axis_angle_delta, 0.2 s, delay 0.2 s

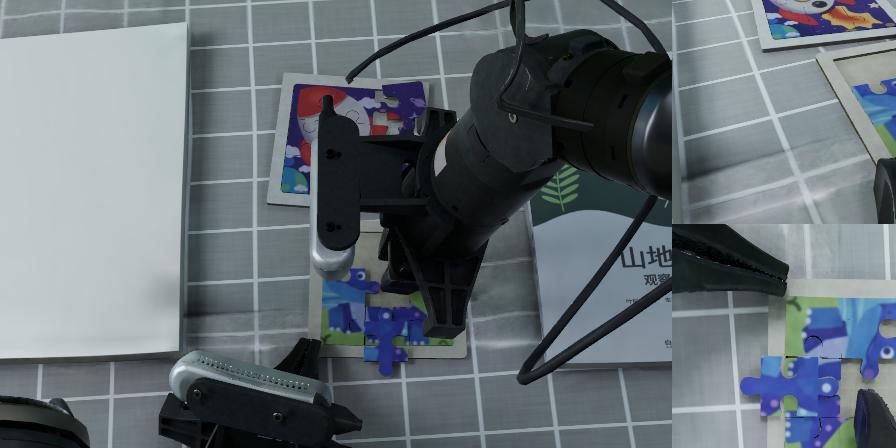R 269 -11 35, 2 30 -95, 100 0 2, 14. L 210 50 14, 88 -23 -42, -26 -97 -1, 0. Camera -25 19 711, 43 2 -90, 1 -100 -2

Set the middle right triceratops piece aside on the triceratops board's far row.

right position: -0.3 -0.4 -1.6; rotation: -0.64 0.77 0.00 2.3; gripper: 1.3
left rotation: -0.54 0.84 -0.03 0.1
